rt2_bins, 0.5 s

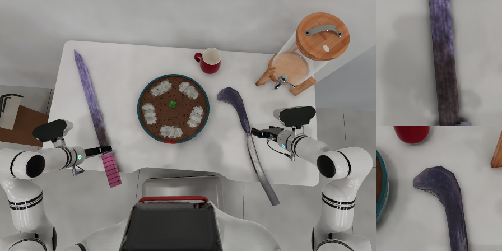R 310 -291 130, 37 13 -92, 14 -99 -8, 62. L 222 305 100, 15 -10 -98, 30 -94 14, 62. Camera 174 -15 859, 20 0 -98, 2 -100 1

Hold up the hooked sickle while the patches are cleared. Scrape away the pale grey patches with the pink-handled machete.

0 117 134 123 116 148 129 0 110 126 122 132 164 134 0
